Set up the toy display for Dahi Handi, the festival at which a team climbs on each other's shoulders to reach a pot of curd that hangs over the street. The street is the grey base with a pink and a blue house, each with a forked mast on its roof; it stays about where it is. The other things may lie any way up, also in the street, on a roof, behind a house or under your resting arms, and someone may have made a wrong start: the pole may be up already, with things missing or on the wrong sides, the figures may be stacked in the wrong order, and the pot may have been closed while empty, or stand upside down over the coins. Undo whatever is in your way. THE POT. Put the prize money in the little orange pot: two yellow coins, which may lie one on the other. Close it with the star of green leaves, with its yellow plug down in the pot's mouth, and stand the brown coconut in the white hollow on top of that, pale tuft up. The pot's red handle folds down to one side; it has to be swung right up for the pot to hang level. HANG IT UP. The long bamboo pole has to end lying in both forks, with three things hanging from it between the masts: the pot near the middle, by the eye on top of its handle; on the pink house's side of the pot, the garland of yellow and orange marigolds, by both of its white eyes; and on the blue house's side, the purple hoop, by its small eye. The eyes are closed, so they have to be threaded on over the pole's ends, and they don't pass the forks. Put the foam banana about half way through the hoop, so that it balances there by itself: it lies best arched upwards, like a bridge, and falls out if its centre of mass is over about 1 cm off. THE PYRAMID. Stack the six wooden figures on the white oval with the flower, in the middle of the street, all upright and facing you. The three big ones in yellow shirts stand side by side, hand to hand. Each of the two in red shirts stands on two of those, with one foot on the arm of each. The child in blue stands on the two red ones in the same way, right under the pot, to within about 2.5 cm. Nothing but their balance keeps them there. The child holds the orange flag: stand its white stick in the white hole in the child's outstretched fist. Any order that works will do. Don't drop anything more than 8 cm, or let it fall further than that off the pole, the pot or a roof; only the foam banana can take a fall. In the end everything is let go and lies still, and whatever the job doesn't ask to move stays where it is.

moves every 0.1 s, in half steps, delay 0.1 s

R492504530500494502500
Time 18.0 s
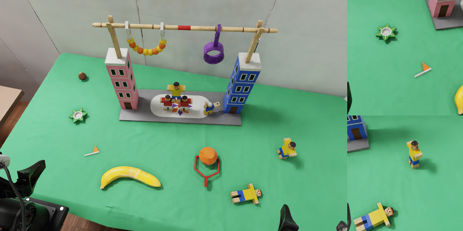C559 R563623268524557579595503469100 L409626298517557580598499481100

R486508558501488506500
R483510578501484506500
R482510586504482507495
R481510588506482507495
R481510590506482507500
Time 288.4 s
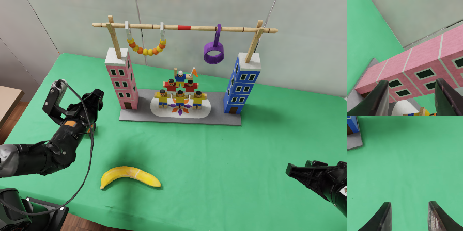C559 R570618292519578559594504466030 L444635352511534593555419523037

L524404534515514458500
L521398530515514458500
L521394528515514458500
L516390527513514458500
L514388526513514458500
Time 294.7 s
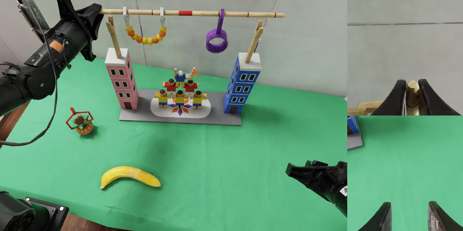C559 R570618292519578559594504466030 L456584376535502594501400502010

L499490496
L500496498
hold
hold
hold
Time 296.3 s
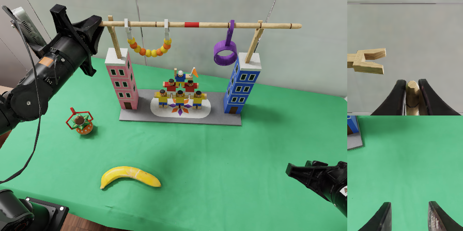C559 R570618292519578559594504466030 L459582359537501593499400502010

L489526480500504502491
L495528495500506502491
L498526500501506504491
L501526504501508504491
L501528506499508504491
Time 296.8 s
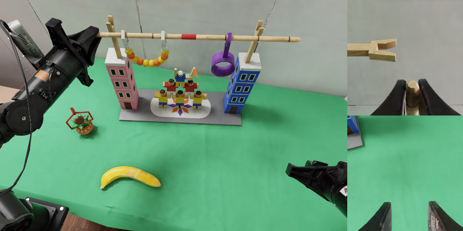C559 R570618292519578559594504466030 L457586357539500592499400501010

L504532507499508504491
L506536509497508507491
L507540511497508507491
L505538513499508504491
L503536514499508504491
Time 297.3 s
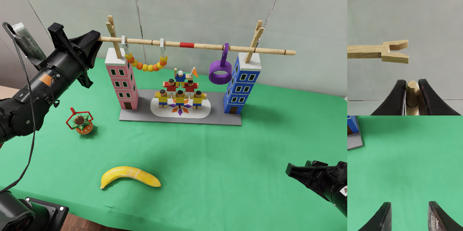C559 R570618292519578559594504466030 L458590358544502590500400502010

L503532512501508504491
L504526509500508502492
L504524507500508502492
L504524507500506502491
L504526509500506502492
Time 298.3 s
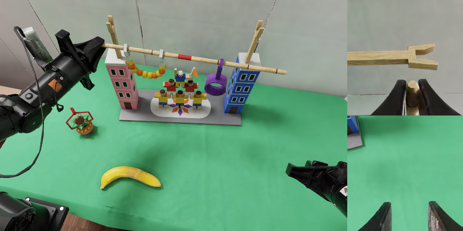C559 R570618292519578559594504466030 L457596361550502587502400501010

L502510502
L502512502
L502510502
L502506500
hold
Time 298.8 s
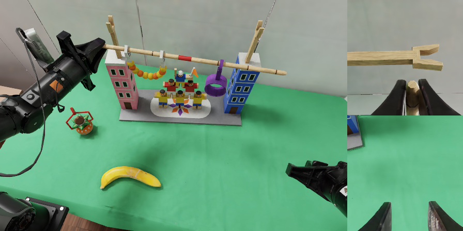C559 R570618292519578559594504466030 L458598361550503587502400502010

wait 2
R482486520506496501500
R465474543512494499500
R468472542512496499500
R468464548516498498500
R463460553516496496500
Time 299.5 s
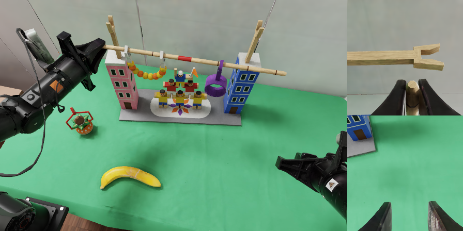C559 R565616297516576563595505470030 L458598361550503587502400502010

R465464547516496498500
R460464550518498498500
R453464554518498496500
R454464551518498498500
R452464550520500498505
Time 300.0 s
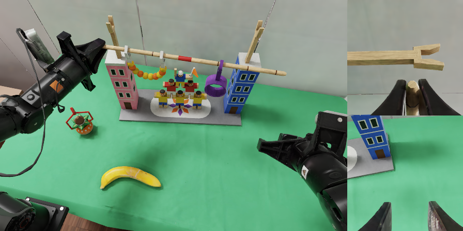C559 R554611307515569571597506474030 L458598361550503587502400502010

R446466551520498496505
R444466552521500495500
R442468550521502495500
R439470549521502495500
R443470546521504495500
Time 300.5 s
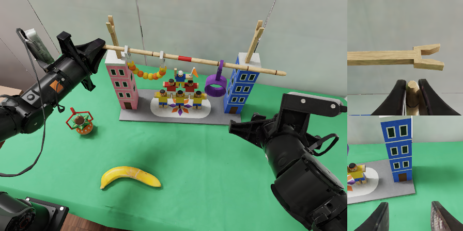C559 R541607318515560579597505478034 L458598361550503587502400502010

R443470546523504493500
R445472545525506492500
R448472542523506493500
R468476530517506494500
R477478526516506496500
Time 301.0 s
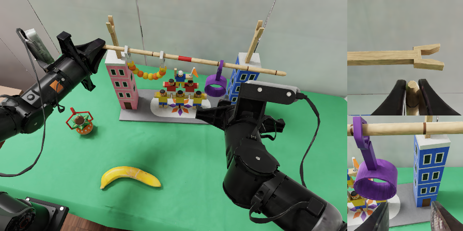C559 R527604327516548586598504480034 L458598361550503587502400502010

R481480523515506495500
R482482522516506496500
R486480520514506497500
R491480516512506497500
R493482514510506498500
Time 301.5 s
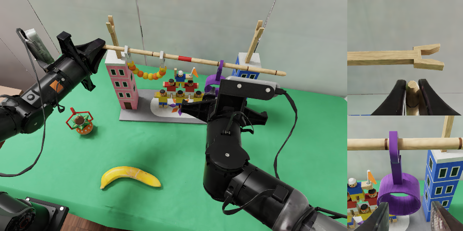C559 R521603331517541590598504480034 L458598361550503587502400502010

R497482513510506498500
R497484513510506498500
R497482513510506498500
R498482511509506496500
R503484505507506496500
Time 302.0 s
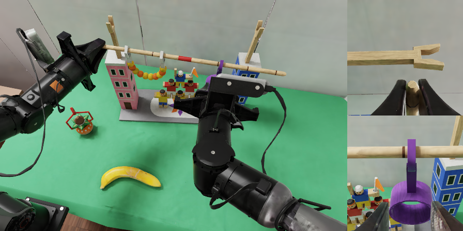C559 R518602333517538591598503480034 L458598361550503587502400502010

R509484502506506499500
R511486502504506499500
R511486502504506499500
R513486501504506499500
R510488500504506499500
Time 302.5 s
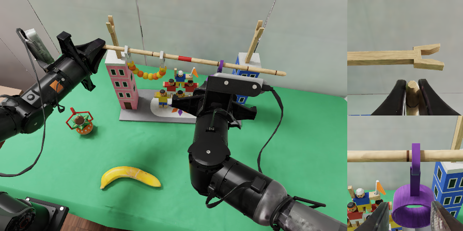C559 R518601334519536591598503479034 L458598361550503587502400502010

R506492501
R502496500
hold
hold
hold
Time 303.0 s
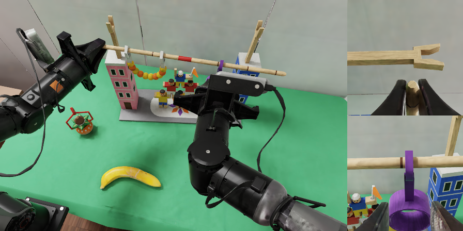C559 R519600334521535591597503477034 L458598361550503587502400502010

R505504515
R511506532
R509504529
R505506530
R503508530
R500508527
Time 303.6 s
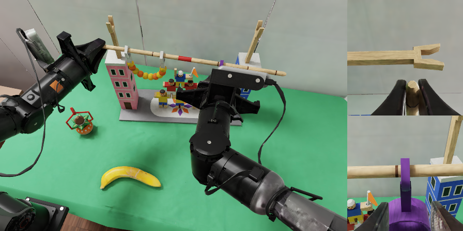C559 R521601339522535591597502476034 L458598361550503587502400502010

R501508524
R501506522
R500506520
R500504516
R500506516
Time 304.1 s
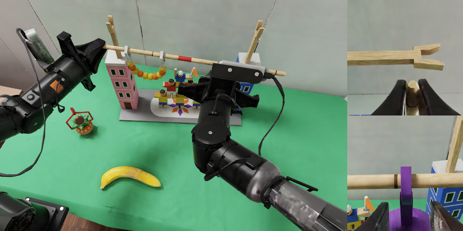C559 R522603343522535591597502476034 L458598361550503587502400502010

R500508516
R500508516
R498506511
R495502507
R497500505
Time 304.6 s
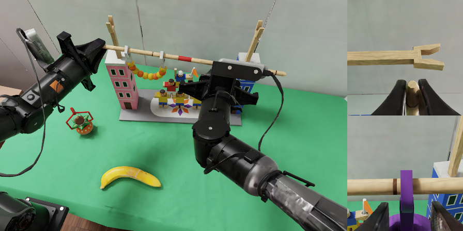C559 R522604345522535591597502476034 L458598361550503587502400502010

R497500503
R497502503
R497500503
R498500502500498502466
R500500502500498502466
R500500500500500500481
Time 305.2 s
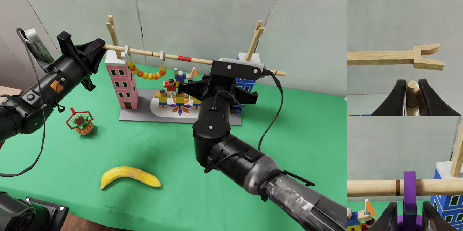C559 R522604345520535591597503477010 L458598361550503587502400502010

R500500500500500500491
R502500500500500500492
R500500500500500500492
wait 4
R512498497
R521496495
R535496492
R544494488
R550494485
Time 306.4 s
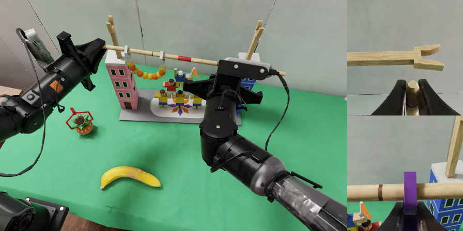C559 R526604345521535591597504476010 L458598361550503587502400502010

R554496484
R560498483
R564500484
R565500481
R565498481
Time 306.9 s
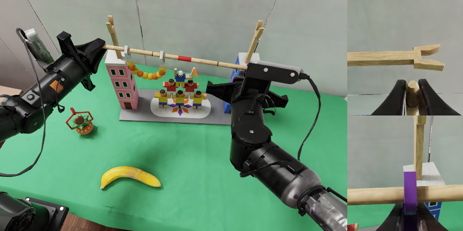C559 R540603342521535591597505476010 L458598361550503587502400502010

R564498482499498496491
R560500483
R538500487
R532502489
R530500489
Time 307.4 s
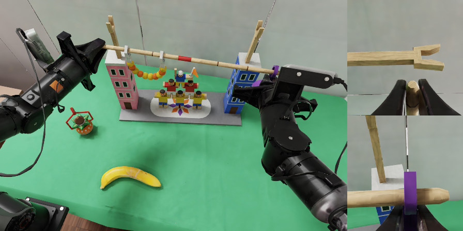C559 R551603340522535591597504475010 L458598361550503587502400502010

R530500489
R524500488
R520502489
R516502490
R515502493
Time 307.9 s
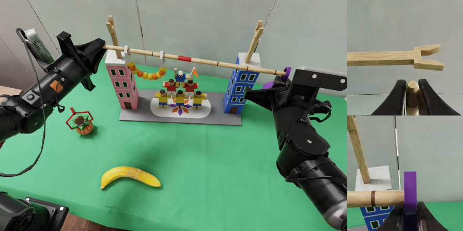C559 R557602338522534591597503476010 L458598361550503587502400502010

R513502493
R514502491
R512502491
R506502492
R501502494
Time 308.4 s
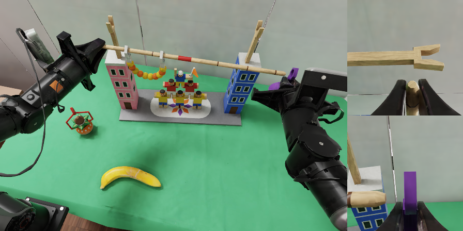C559 R560602338522535591597503476010 L458598361550503587502400502010

R499502494
R499502496
R499502496
R497502495
R497502497
hold
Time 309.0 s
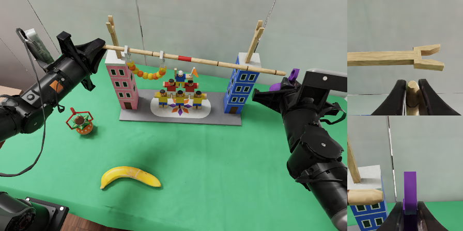C559 R560603337522535591597503476010 L458598361550503587502400502010

hold
hold
R520500496498500498491
R539502491
R531520485484504502491
R512540479474508502491
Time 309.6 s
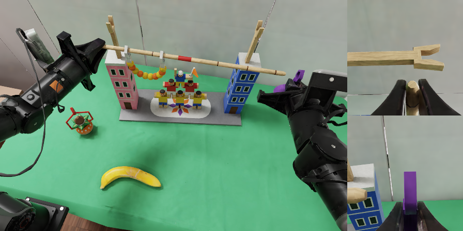C559 R565603336523537590597501475010 L458598361550503587502400502010

R499560469464508504491
R502570463460510505491
R504556470468506503491
R503560469468504505491
R502568465466504505491
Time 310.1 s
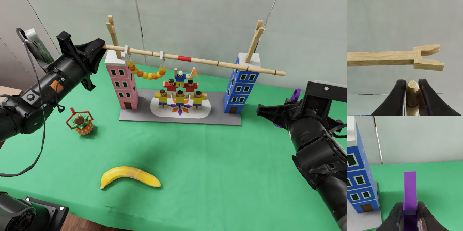C559 R564615329524557578596500471010 L458598361550503587502400502010

R504566464466504504491
R505576460464504504491
R506582456460504505491
R505576458464504506491
R506578454462504506491
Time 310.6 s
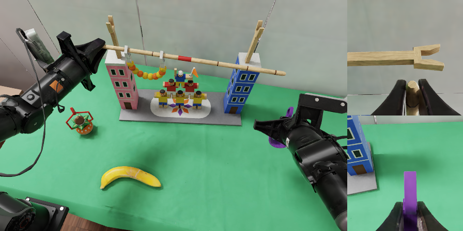C559 R564628321522574563595497470010 L458598361550503587502400502010

R505580450461504507491
R504572456464502506491
R504572452462502506491
R505576448459502509491
R504566454465502508491
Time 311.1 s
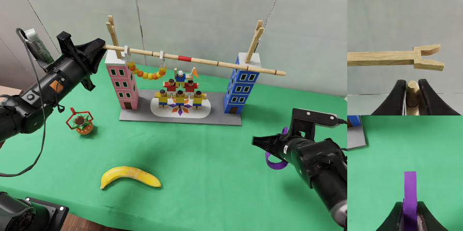C559 R565642312519588545595495471010 L458598361550503587502400502010

R503568450463502508491
R504572444459502509491
R504562452465502508491
R502564446461500511491
R503568442458500512491
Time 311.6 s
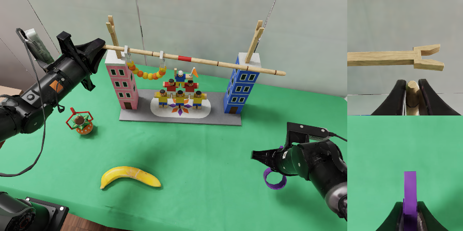C559 R566653304513596524596494471010 L458598361550503587502400502010

R502554452465500510491
R501554449461502511491
R502556444458502514491
R501558440451500517491
R499552443449500520491
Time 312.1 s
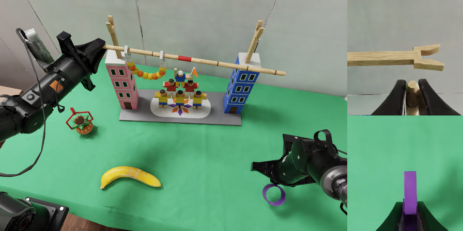C559 R566665294505600498596495473010 L458598361550503587502400502010

R500542455449500520491
R500536463451500519491
R498534474461500517491
R498532482472500512491
R497522488481502508491
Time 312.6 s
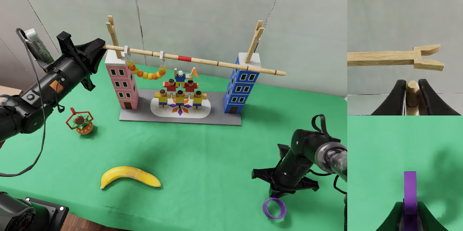C559 R566673287494595471597499475010 L458598361550503587502400502010

R498518492489502505491
R498518492492502502491
R499520494494502501491
R499522496
R499522496
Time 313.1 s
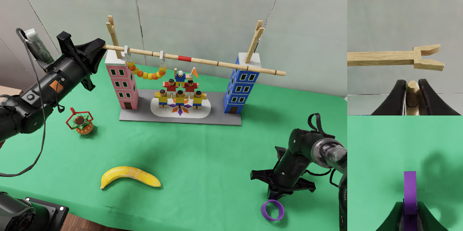C559 R566677287493594468597499475010 L458598361550503587502400502010

R499522494
R498520492
R498514490
R498510490
R498508490
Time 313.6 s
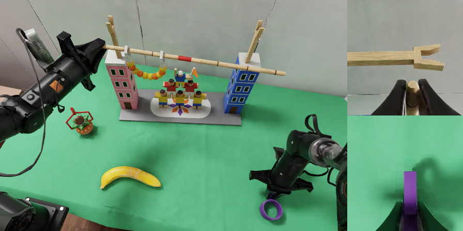C559 R566679288493595468597499476010 L458598361550503587502400502010

R498508490
R498506490
R498504492
R499502494
R499502496
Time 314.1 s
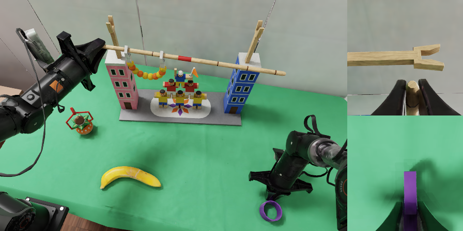C559 R566680287492594467597499475010 L458598361550503587502400502010

hold
hold
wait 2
R500500500500500500524
R500500500500500500524
R500500500500500500517
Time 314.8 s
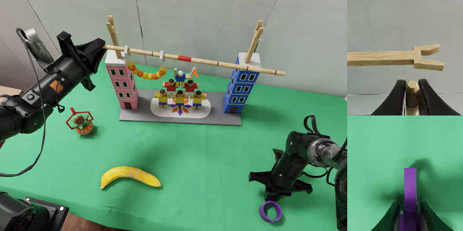C559 R566680286492594466597499475031 L458598361550503587502400502010

hold
hold
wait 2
R502478508
R504454516
R505436523
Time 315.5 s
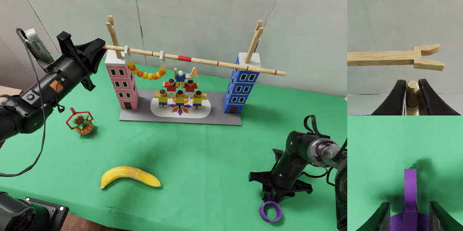C559 R566678287492593465597499475032 L458598361550503587502400502010

R507426529
R490442529516490496508
R474458528527482492508
R449472536533480493512
R434482544535480492509
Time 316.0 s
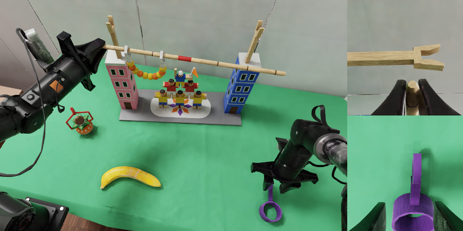C559 R563668292496597475598499481044 L458598361550503587502400502010

R434488545533484493500
R430488546532486495508
R428488545530486497508
R424488546530486497500
R447490537522490497500
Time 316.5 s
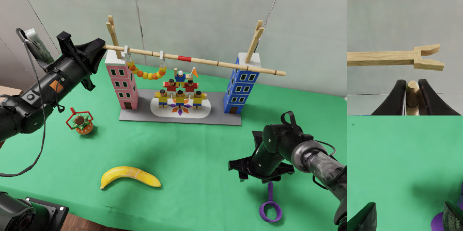C559 R548667299500600492600499490055 L458598361550503587502400502010

R444488535522490499508
R437488537522490499508
R422486544527488500500
R443486537523490501500
R439486538523490501508
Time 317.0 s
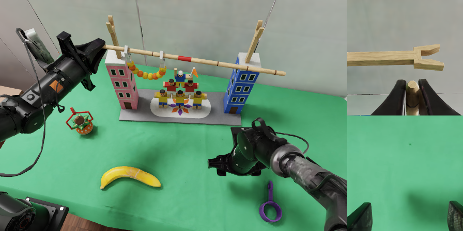C559 R535666304501600504600499496063 L458598361550503587502400502010

R429486540523488501508
R416486546525488503500
R437488539519490504500
R437486537519490504508
R426486537521490503508
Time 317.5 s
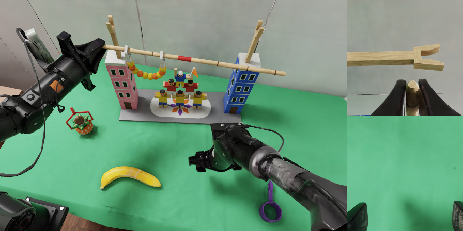C559 R523665308500599514600500502074 L458598361550503587502400502010

R411484542526488505500
R434486535521490503500
R432484536522490505508
R424484536522488505508
R409484541524486507500
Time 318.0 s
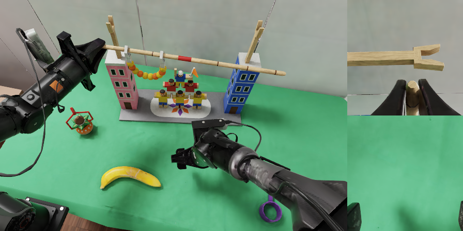C559 R510664313498597525600500508085 L458598361550503587502400502010

R429484532520490506500
R429484532520490506508
R421482532522488507508
R405480536525486509500
R427482529520488508500
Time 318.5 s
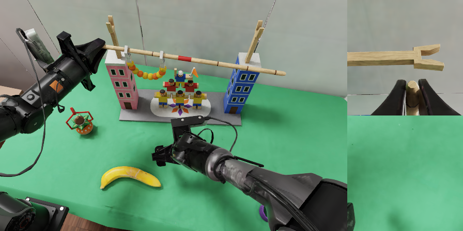C559 R495664318493593536599502514093 L458598361550503587502400502010

R427482529520488508500
R421482530522488507500
R405480532525486509500
R426480525518488508500
R424480525518488508500
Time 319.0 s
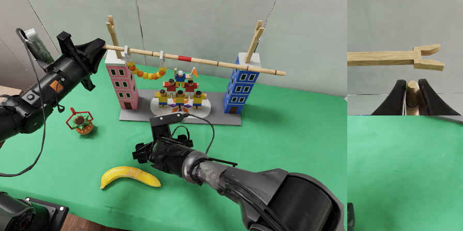C559 R482663322488588546598503520093 L458598361550503587502400502010

R418480527521486510500
R402478528525484511500
R425478521518486508500
R423478521518486508500
R417478523521486510500
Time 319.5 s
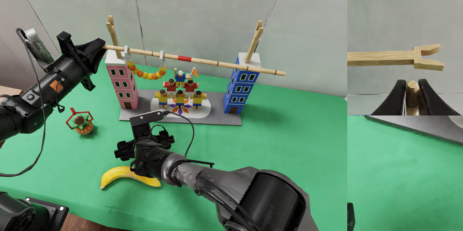C559 R469663327482583553596503527093 L458598361550503587502400502010

R401478526525484511500
R424478517519486510500
R422476518521486510500
R416476519523486509500
R400476522525484511500
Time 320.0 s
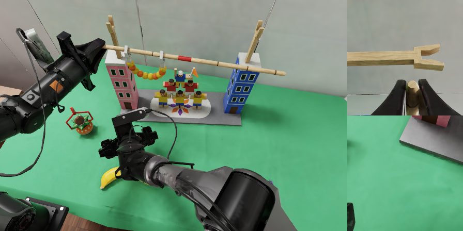C559 R455662331475575562594504533093 L458598361550503587502400502010

R423478513518486508500
R423476513519486510500
R418476516523486511500
R408474519525484513500
R425474511521486510500
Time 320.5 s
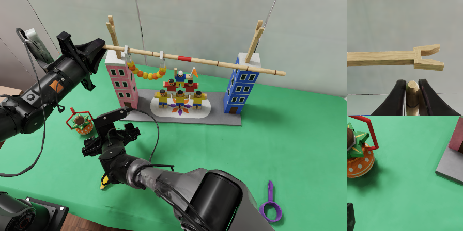C559 R440662335467565569591504540093 L458598361550503587502400502010

R434474509518486508500
R440474507516488509500
R442476507516490509500
R448476506514490507500
R455476502512490506500
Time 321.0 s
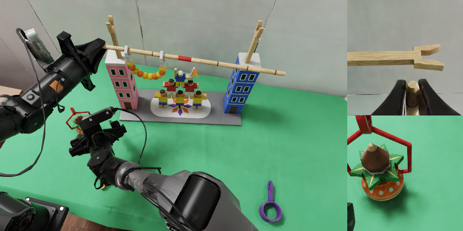C559 R430662336460558571589504546093 L458598361550503587502400502010

R462474502512492506500
R464476502512492506500
R465476500510492506500
R465476500510492506500
R465476500510492506500
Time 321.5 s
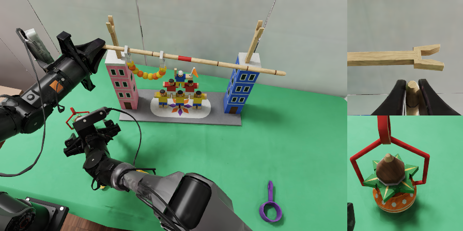C559 R426662337458554573587503549093 L458598361550503587502400502010

R471474498509494504500
R477476497507494503500
R483476496505496503500
R485476497505496503500
R485478497505496503500
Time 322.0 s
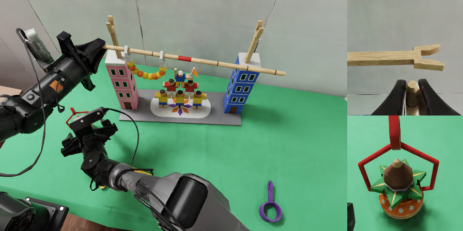C559 R424661338456553573587503550093 L458598361550503587502400502010

R485478495505496503500
R487480497504496501500
R491486498
R496490499
R500494500
